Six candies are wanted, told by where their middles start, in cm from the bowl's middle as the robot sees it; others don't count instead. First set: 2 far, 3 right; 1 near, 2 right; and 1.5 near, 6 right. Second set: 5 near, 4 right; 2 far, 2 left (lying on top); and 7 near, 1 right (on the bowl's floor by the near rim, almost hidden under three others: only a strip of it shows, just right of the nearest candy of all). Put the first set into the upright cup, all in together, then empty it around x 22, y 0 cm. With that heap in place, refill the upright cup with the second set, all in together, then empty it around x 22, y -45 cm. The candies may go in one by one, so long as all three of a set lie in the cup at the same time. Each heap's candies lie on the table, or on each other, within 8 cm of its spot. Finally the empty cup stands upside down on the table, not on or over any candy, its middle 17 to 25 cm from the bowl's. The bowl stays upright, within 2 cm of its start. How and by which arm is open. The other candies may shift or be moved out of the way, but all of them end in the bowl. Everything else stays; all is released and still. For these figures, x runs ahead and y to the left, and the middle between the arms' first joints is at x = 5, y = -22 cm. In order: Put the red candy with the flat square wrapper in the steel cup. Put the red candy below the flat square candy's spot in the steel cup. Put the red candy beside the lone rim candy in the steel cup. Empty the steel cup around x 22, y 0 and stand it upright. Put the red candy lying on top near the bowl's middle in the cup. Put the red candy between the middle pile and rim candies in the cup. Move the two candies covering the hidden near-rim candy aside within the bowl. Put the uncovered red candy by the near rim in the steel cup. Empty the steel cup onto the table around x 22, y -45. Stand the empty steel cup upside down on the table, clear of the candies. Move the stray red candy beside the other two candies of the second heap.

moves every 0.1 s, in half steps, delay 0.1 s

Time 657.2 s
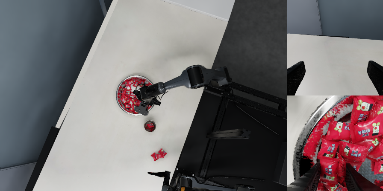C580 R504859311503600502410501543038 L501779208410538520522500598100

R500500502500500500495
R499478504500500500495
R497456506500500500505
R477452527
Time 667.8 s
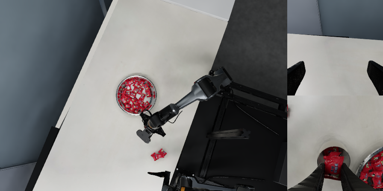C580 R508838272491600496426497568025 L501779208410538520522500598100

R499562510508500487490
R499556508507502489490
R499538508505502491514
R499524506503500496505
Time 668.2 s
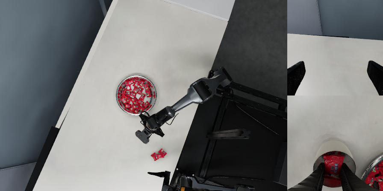C580 R508845272496600499426498568025 L501779208410538520522500598100

R499514506
R499512506
R499512506
R499512506
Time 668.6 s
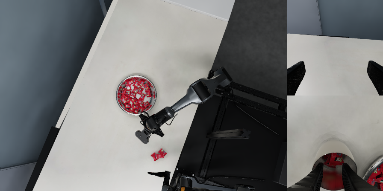C580 R508846272497600499426498568030 L501779208410538520522500598100

R499510506
R499508504
R499504504
hold
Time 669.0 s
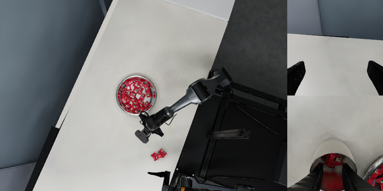C580 R508848273498600500427498568030 L501779208410538520522500598100

hold
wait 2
R500478500497500504500
R500454498493500509500
R506420511488504514500 L484510514500508500500
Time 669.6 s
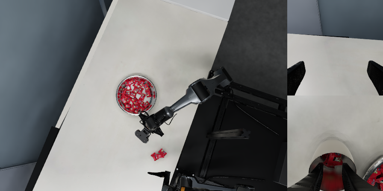C580 R508846273497600500426498568030 L501779208410538520522500598100

R509392523484508516500 L468520530500514498500
R524400557479518511500 L447542559497524496500
R535420584478526503500 L436560579497532494500
R546440603475534497507 L440572599495536495500
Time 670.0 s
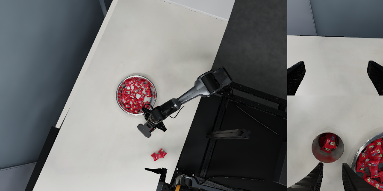C580 R511831282491599493432499573030 L494785216414541531533500594100

R548448607473538497507 L450576608495538495500
R546448607472542504511 L467580615496538497500
R546446605473546508507 L479584614496538497500
R544446605471550512510 L497586613497538496500
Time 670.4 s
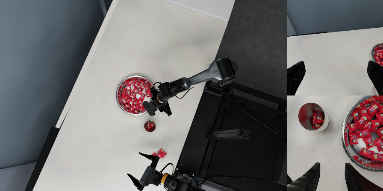C580 R520823303490598483451510587042 L487799234424546547553500585100

R544446605472552516507 L511588612496538497500
R542446605473556522510 L529590609496540497500
R542446605475558525507 L542590605497540496500
R540448608478564531510 L557590597498540498500
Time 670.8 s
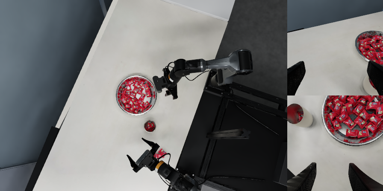C580 R528814322474594476479519596054 L491814252439550561571500571100

R541448610480566533508 L566590590498540498500
R541446612485570536510 L577586579496540499500
R539446612489570540507 L582580568496538499500
R539446614493572541510 L569560549498530500500
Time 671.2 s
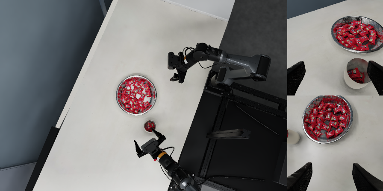C580 R536806342450585484514526595066 L503830265456554571585500553100

R539446616495574541507 L555546533498522500500
R537448612499570538510 L532524516500512500500
R536448606500566534508 L517512506500506500500
R527458583502550528512 L506504501
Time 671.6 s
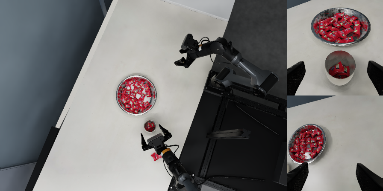C580 R544799361433574507545533583079 L509835269462555575589500545100

R521466564501538522509 L504504499
R509478535502522514505 L504504499
R502486516501510510500 L504504499
R497490504501504508500 L504502499
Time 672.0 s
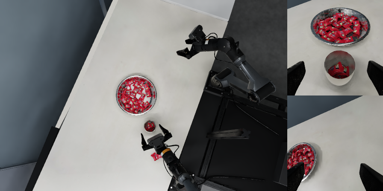C580 R547795369430569518555536576088 L509835269462555575589500545100

R496492503501504506500 L504502499
R496494501
R496494501
R498494500
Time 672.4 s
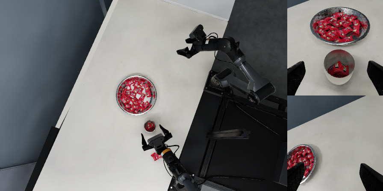C580 R547795369429568520555536575088 L510836269463555575590500545100

R498496498
hold
hold
hold
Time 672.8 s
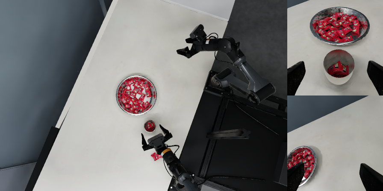C580 R546794370428567521556537574088 L510836269463555575590500544100

hold
L497514508502500502500
L496530517504502501500
L493544523506502503500
